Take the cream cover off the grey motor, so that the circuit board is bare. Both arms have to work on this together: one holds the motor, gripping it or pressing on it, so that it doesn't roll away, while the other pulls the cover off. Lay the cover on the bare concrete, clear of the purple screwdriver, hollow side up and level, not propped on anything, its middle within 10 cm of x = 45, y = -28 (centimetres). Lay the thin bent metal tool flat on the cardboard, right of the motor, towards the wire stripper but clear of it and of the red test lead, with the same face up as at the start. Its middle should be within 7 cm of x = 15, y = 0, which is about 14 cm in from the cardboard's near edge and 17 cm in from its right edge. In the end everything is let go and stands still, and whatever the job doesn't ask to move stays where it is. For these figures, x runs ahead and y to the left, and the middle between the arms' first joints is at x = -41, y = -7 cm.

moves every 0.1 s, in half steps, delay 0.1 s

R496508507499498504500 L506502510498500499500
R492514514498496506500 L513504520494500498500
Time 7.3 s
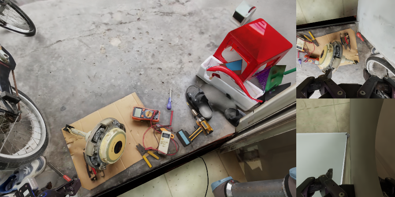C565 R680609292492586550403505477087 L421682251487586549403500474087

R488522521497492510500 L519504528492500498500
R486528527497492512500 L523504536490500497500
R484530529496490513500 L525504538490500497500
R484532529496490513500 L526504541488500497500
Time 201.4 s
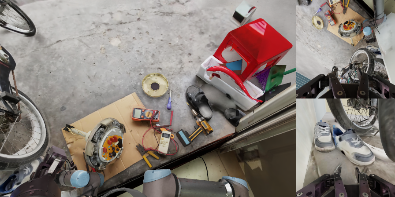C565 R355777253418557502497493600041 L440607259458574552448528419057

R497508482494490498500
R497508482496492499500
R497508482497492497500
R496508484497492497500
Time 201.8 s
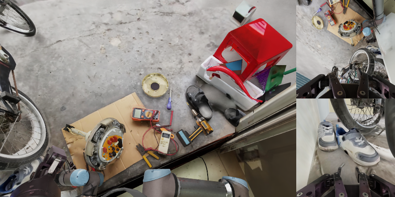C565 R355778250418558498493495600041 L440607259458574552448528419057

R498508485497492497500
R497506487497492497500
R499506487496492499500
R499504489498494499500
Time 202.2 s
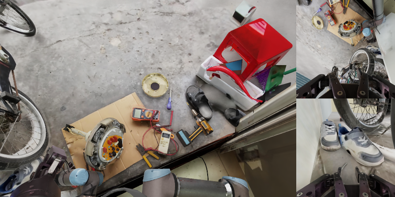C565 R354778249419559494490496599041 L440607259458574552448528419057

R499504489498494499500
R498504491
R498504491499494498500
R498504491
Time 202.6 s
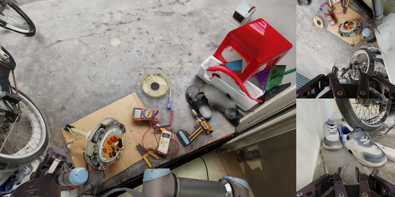C565 R354779247420559492488497599041 L440607259458574552448528419057

R498504491
R500504492498496499500
R500504492498496499500
R500504492498494499500
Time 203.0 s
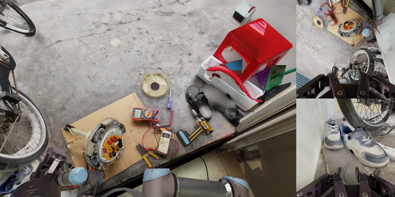C565 R354779246420559490486498599041 L440607259458574552448528419057

R500504492
R498504491499494498500
R498504491
R500504494
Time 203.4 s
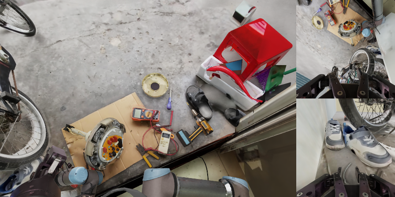C565 R354779245421560488484498599041 L440607259458574552448528419057

R499502496
hold
hold
hold
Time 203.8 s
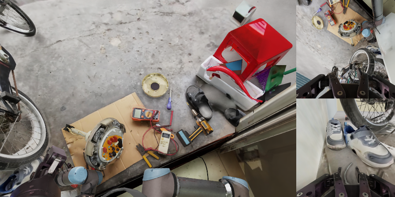C565 R354780245421560487483499599041 L440607259458574552448528419057

R500504500
R500506500
R500508500499500498500
R500508500
R500508500
R500508500499500498500
R500508500
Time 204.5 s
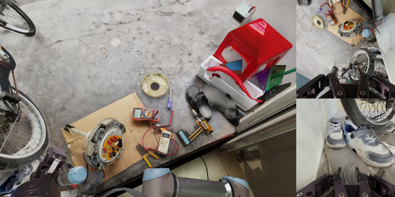C565 R354781245422561487483499598041 L440607259458574552448528419057

R500508500499500498500
R499508502
R499508502
R499506502
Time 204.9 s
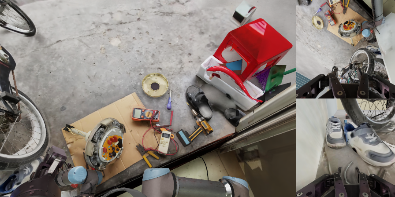C565 R354782245422561486483500598041 L440607259458574552448528419057

R500508500
R500508500
R500508500
R500506500
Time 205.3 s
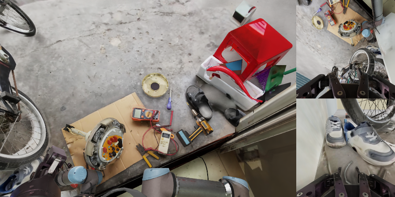C565 R354783245422562486483500598041 L440607259458574552448528419057

R500506500
R500504500
R500504500
R500504500
R500504500
R500500500
hold
R500498500
hold
R500498500500500500460
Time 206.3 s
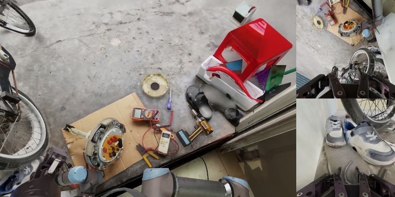C565 R354783245422561486483500598041 L440607259458574552448528419057

R500498500500500500460
R500498500500500500460
hold
R502500501500500500469
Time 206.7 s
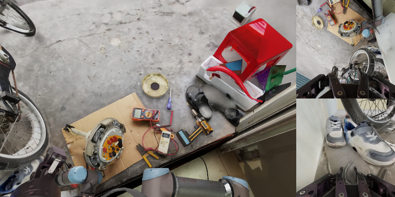C565 R354783245422561486482500598026 L440607259458574552448528419057

R502500501500500500474
R502500501500500500474
R502500501500500500474
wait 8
R503490505502502501490
R504482509503506503490
R507474521505512505490
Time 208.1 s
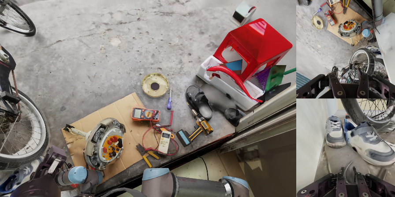C565 R354783245422561487483500599026 L440607259458574552448528419057

R506466531506518508490
R507462535508520508490
R508460540510522509490
R509464542510524509490
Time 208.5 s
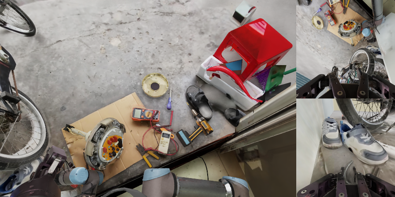C565 R355780249420560494490496599026 L440607259458574552448528419057

R507470533509518507490
R507472533509518507490
R509472534510518507490
R511470536510520507490
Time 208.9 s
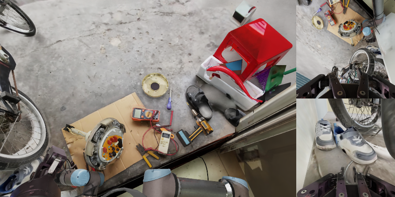C565 R356777255418557504499492600026 L440607259458574552448528419057

R510472532510518507490
R511472534510518507490
R513472535510518507490
R513472535510518507490
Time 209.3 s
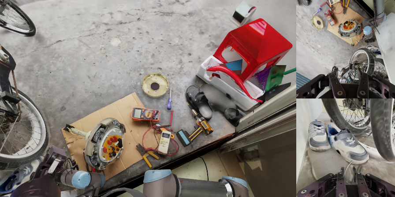C565 R357776258418555512506488599026 L440607259458574552448528419057

R514472533511516505490
R514472531511514505490
R513474529509514505490
R511474526509512505490
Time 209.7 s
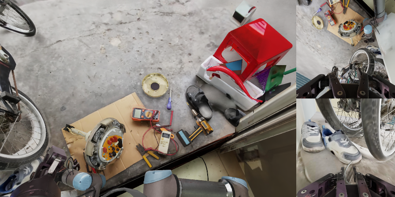C565 R359773263418553520513484598026 L440607259458574552448528419057

R510476524509512505490
R511478522507510504490
R509478519507510504490
R508480515505508504490
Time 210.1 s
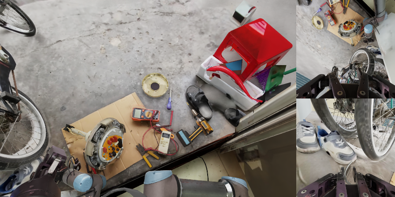C565 R360772266418551526518481596026 L440607259458574552448528419057

R507482512505508504490
R506482510505506504490
R506482510503506503490
R506482510503506503490
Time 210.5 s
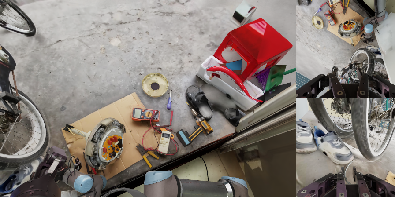C565 R361771268419550530522479595026 L440607259458574552448528419057

R506484510503504503490
R504484507503504503490
R504486507
R505486505504504501490
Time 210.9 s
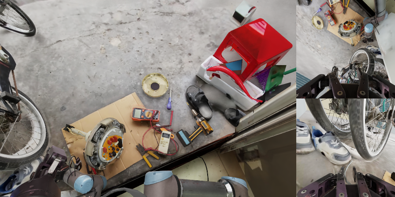C565 R362770269419549532524478595026 L440607259458574552448528419057

R503486505
R503486505
R503486503501504502490
R503486503
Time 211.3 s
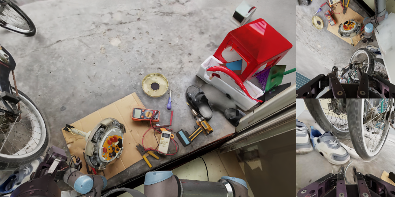C565 R362769270419549533525477594026 L440607259458574552448528419057

R503486503501504502490
R503486503
R503486505503504503490
R503486505
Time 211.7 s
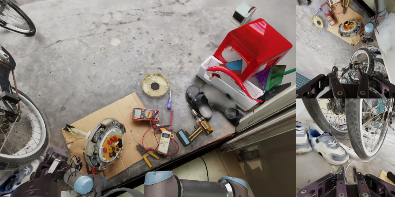C565 R363769271420548535526476594026 L440607259458574552448528419057

R503486505
R501488502
R502488501
R500490500
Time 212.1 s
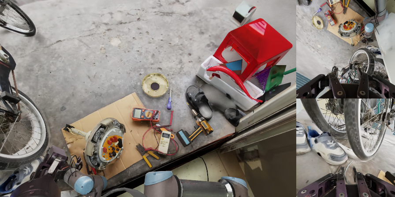C565 R363769272420547536527476593026 L440607259458574552448528419057

R501490498
R501490498
R501490498
R501490498
R501490498
R499490498
R499492498
R499496498
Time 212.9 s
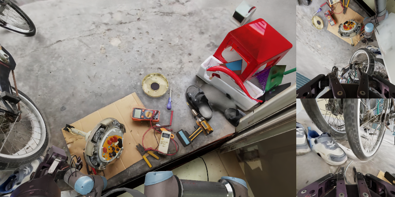C565 R363768271420547536528476593026 L440607259458574552448528419057

hold
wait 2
R510456503495510509490
R520414503489518518490
R534372505487524525490
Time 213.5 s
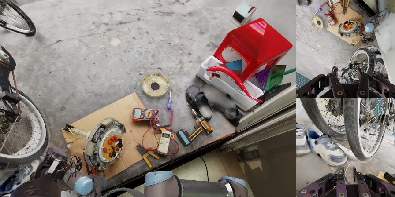C565 R364765271419546537530477593026 L440607259458574552448528419057

R542346506483526531490
R550334506484524533490
R557328506486522534490
R562328507489518532490
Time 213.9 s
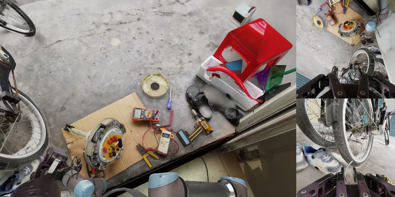C565 R369747272418538543541487590026 L440607259458574552448528419057

R569328507490514528490
R577332507493510525490
R583334507495506524490
R593340510498502520490
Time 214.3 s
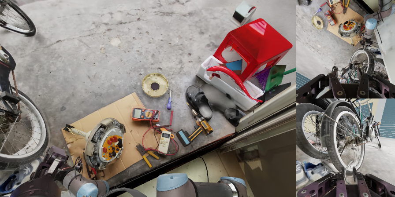C565 R378723273416529547548496588026 L440607259458574552448528419057

R599346509501500519490
R615358514502496515490
R626370519503494513490
R612402517502492509490
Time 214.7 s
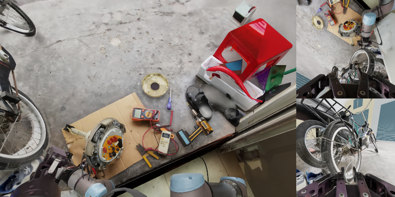C565 R391706274414523546547499588026 L440607259458574552448528419057

R594430514500494506490
R573454512501494502490
R561470511
R554478509500494500490
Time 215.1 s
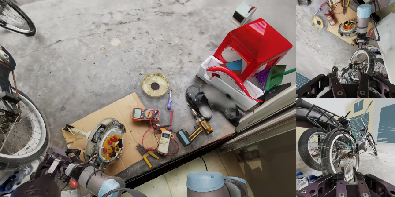C565 R400699275413521544545500589026 L440607259458574552448528419057

R551482510
R549484510
R542488508500496500490
R541492509
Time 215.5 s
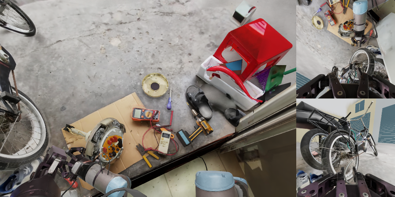C565 R406697276412521542543500590026 L440607259458574552448528419057

R541494509501496498490
R545496511
R547498511501494496490
R549498510501494496490
